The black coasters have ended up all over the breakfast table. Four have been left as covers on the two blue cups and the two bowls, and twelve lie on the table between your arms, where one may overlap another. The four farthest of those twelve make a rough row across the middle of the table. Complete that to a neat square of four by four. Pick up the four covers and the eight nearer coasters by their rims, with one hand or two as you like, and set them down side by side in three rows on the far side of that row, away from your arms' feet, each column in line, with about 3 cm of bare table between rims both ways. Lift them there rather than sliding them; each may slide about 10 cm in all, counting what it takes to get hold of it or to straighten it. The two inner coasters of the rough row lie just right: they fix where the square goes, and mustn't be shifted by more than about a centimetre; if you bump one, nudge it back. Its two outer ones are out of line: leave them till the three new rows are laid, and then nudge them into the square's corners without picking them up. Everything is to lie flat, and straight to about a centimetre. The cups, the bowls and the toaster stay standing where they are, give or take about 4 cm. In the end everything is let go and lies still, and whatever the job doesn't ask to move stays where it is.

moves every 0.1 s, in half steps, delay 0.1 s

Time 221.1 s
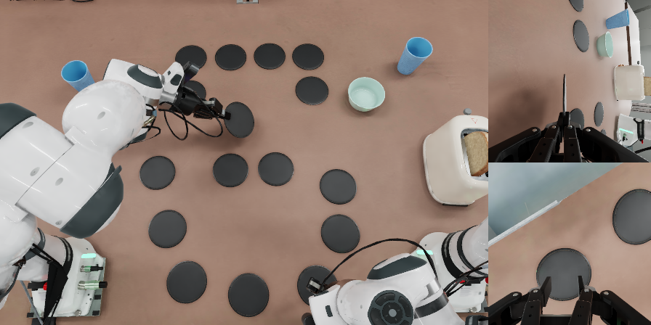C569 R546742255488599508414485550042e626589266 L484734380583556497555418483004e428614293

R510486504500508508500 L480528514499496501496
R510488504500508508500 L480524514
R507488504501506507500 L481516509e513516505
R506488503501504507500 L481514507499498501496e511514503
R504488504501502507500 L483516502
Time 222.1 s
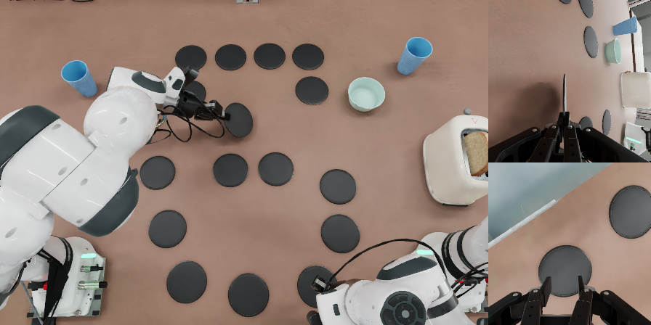C569 R547740256484598509417481553042e631589265 L483741383582558501557419484004e432619295

L484498498
R497502497 L484496498
R499504496 L486496497
R499504496 L487498495
R499504496 L489498494
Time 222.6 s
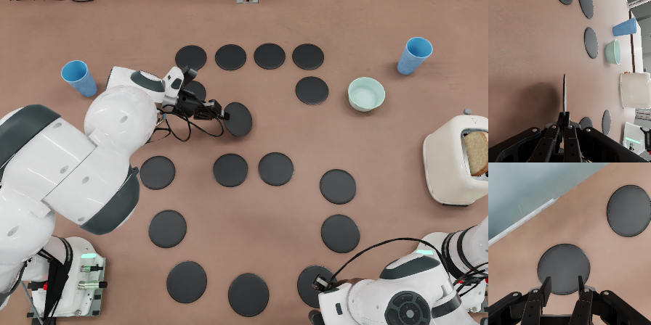C569 R547740256483598510418481553042e632589264 L482741384583556500556418485004e432620295

R499504496 L492500491
R499504496 L493500490
R499504496 L495500491
R499504496 L497498491
R499504496 L500498494
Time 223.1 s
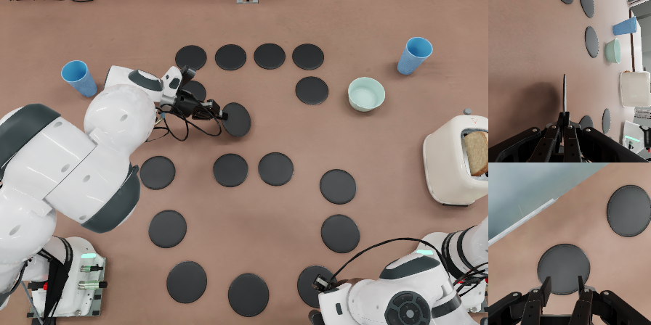C569 R547740256483598510418481553042e632589264 L481741383582557499556419485004e432620296

R499504496 L502498496
R499504496 L502498496
R499504496 L502498496
R499504496
R499504496
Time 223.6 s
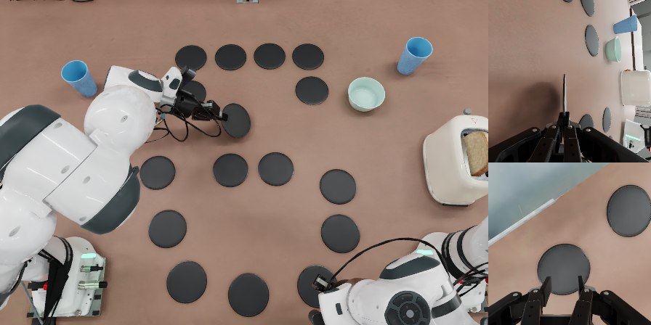C569 R547740256483598510417481553042e632589265 L481741382582557499556419485004e432620295

R497504497
hold
hold
hold
hold
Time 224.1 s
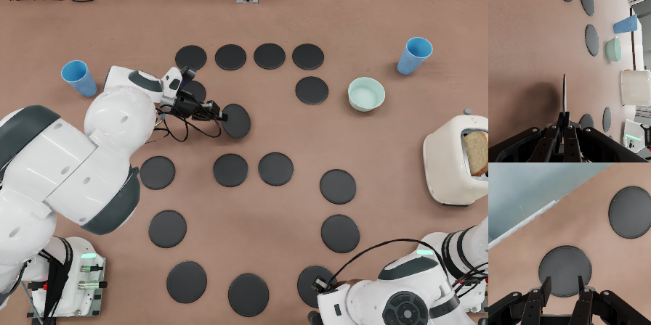C569 R547741255484598509417482553042e631589265 L481741382582557499556419485004e432620295

R500498503
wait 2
Le477480516
Le457466533
Le435454548
L504490504e419446560
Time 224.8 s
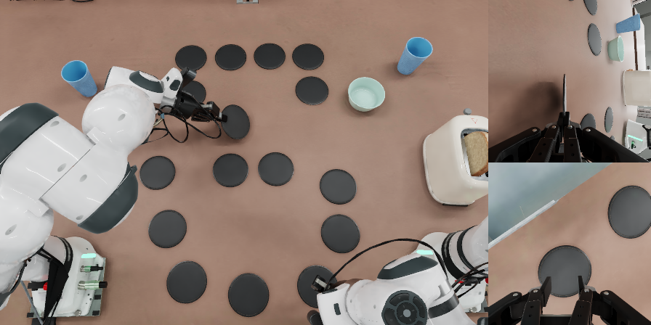C569 R547741255484598509417482553042e630589265 L481743381581559499558420486004e428617298

L504482510503500494496e411448566
L504482513503500494496e411454563
L503490509e416466560
L503504500e424478556
L503516494e429486556
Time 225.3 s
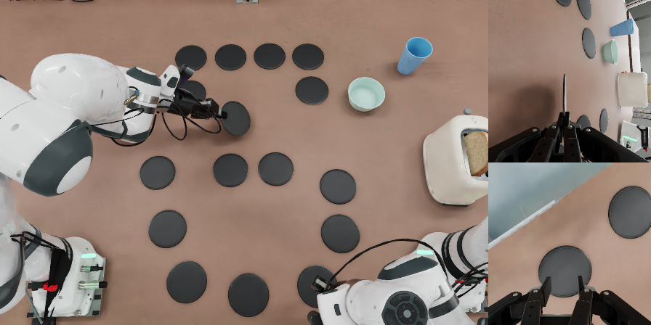C569 R547741255484598509417482553042e630589265 L481738383583556500555418485004e414609308

L503520494
L503516497
L501510501
L503506500
L503506500
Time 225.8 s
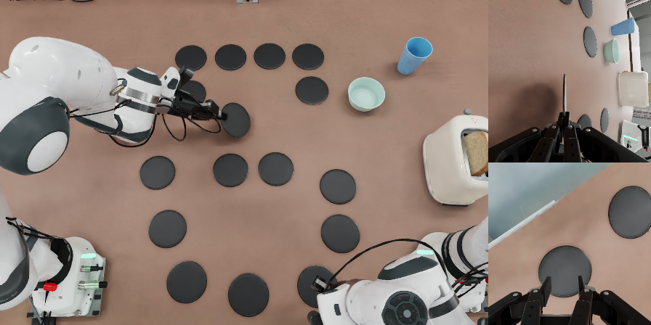C569 R547741255484598509417482553042e630589265 L481740383583556500555418485004e407608313

L503504500
hold
L497502503
L496502504
hold
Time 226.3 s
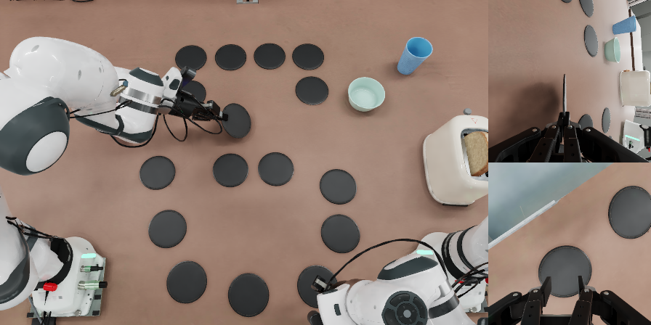C569 R547741255484598509417482553042e631589265 L481741383582557500556419485004e407608313

hold
hold
L503500497
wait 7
R506494503 L489500486497498500496
R507486504 L477500473496498498496
R513464505 L477512473
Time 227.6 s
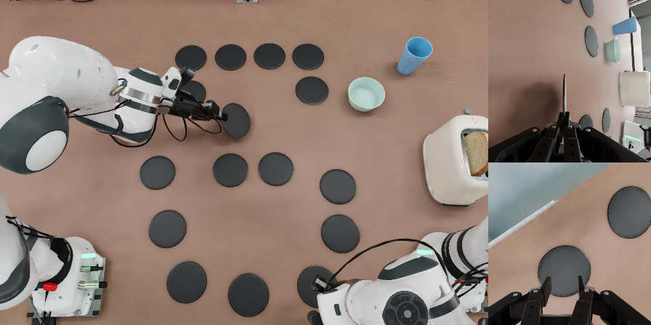C569 R547740256484598510417481553042e634589265 L481741382582557499556419485004e407608313

R518442505 L479522475e524506488
R523426503 L488520484e533512485
R525416503 L493520493
R523430503 L499518496
R521446502 L502516496
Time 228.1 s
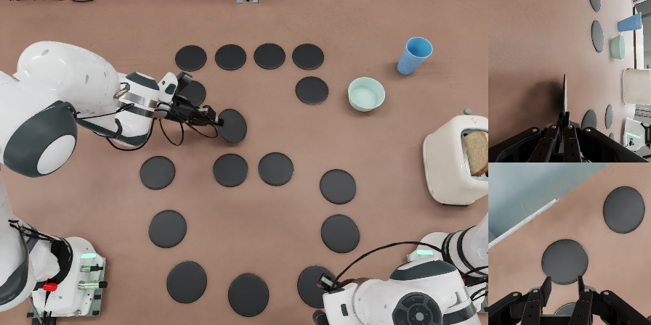C569 R550729257485598512417481553042e647590265 L478745380582557498556418488004e410609312

R517472500 L503514494e542516480
R513490496493498498500 L503514494e549518476
R509500495493498496500 L503514494
R506504492492500494500 L503512494
R503504489492500494500 L503508494501498499518
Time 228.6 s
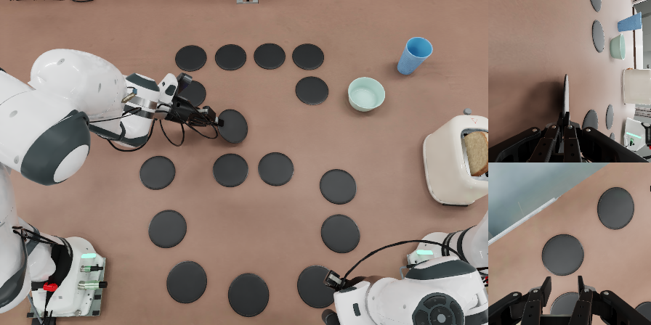C569 R551725258483598513418479553042e657592266 L478746379582557498556418487004e414611311

R503504489492500497500 L500504497503498497518
R502504487492498497500 L489506500501498499518
R502504490 L476508504503498497507e519510493
R502504493 L467508506e516510496
R502504496 L462510509
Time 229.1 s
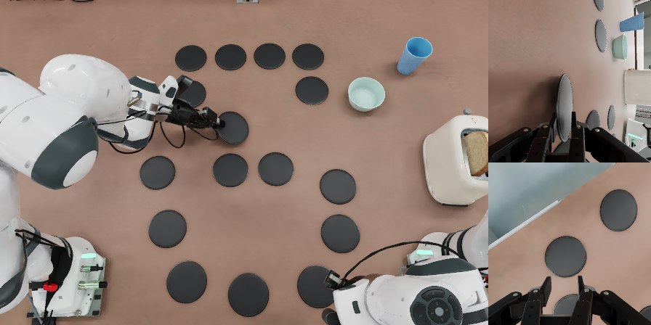C569 R552725257484598509417481553042e657592267 L477748380583556499556418488022e417612310

R500506497 L460512508
R499506499 L462512506
R499506499 L462510506
R499506499 L460510508
R499504499 L459500509
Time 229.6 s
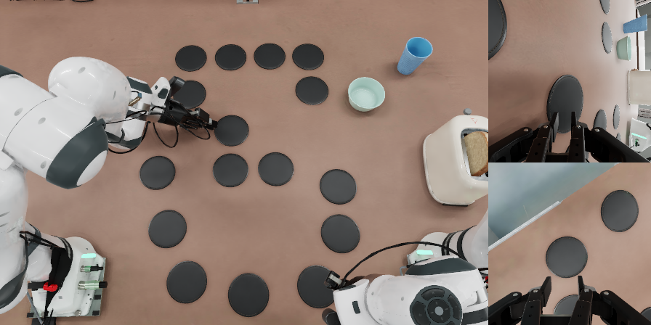C569 R552725257484598509417482553042e657592267 L470751381582557499557418488022e418615311

Re496500490 L454490510
Re497500489 L453464509
R494500500 L452440504
R494498503 L466444485499500501514
R494498503 L481450466496498501514
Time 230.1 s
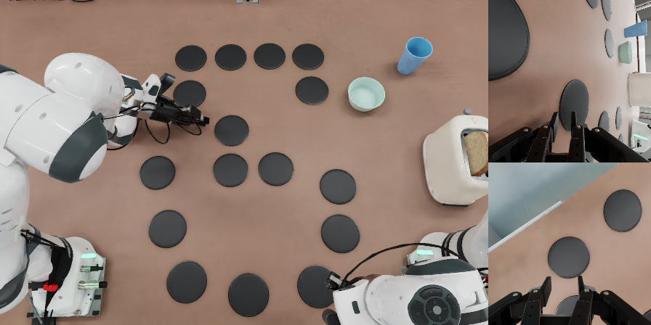C569 R553726257485599508417483553042e657591267 L464749385582557501557419487022e417614311

R493498501 L497462431490490507514
R494496500 L505476407486484514500
R497498500 L508480407487482515500
L514480401487478515500
L511480398485476517500
